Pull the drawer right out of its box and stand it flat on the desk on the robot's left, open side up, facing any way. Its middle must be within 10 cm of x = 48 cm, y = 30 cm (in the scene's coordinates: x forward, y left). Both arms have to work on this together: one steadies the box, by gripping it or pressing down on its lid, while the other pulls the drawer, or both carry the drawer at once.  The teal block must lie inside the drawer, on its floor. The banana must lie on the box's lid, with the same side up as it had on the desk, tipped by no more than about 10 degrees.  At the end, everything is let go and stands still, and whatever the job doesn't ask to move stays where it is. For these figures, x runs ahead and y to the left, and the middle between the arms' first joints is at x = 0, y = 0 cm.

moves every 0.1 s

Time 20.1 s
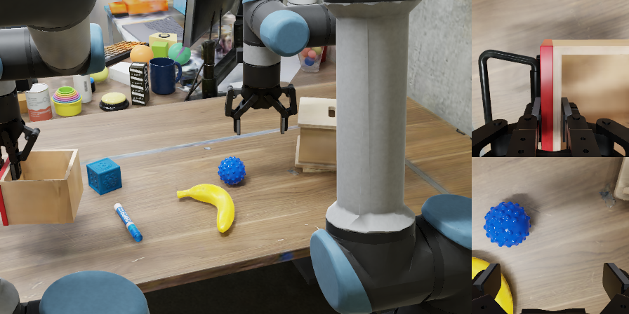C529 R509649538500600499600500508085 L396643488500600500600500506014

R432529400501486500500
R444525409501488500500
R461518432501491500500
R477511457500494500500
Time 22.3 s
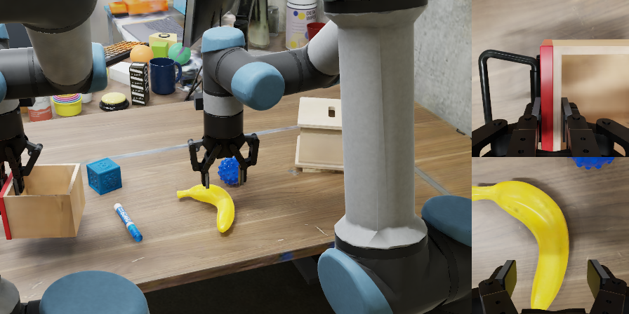C529 R492663514500600500598500520060 L396651488500600500600500506014

R501519501 L500518500
R501518500 L500517499
R501517500 L500516499
R501516500 L500514499
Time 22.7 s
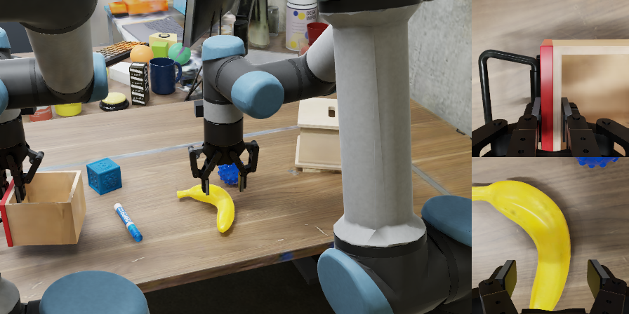C529 R492666514500600500598500520060 L396655488500600500600500506014

R501514500 L500513499
R501513500 L500512499
R501512500 L500511499
R501511500 L500510499
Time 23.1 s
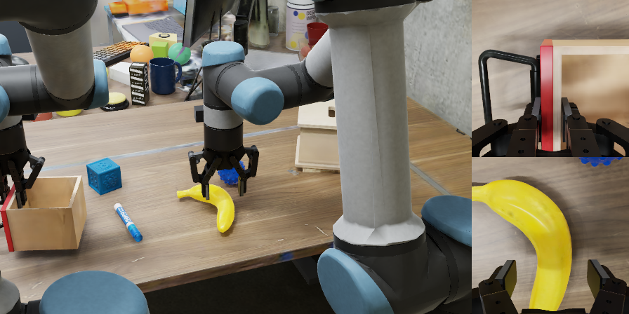C529 R492669514500600500598500520060 L396658488500600500600500506014

R501511500 L500509500
R501510500 L500508500
R501509500 L500507500
R501508500 L500507499
